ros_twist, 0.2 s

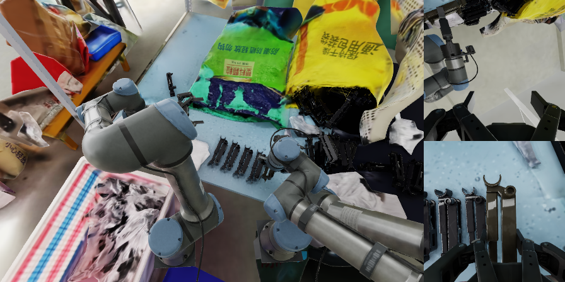R 284 -210 85, 23 -7 -97, -47 -88 -5, 46. L 435 69 313, -8 -99 14, 94 -2 35, 87. Camera -120 48 1013, 51 -1 -86, -4 -100 -2

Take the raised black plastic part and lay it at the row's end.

right_twist: {linear: {x: -0.008, y: -0.026, z: -0.013}, angular: {x: -0.11, y: 0.01, z: 0.07}}
right_gripper: {position: 0.005}
left_twist: {linear: {x: 0.000, y: 0.000, z: 0.000}, angular: {x: 0.00, y: 0.00, z: 0.00}}
left_gripper: {position: 0.087}
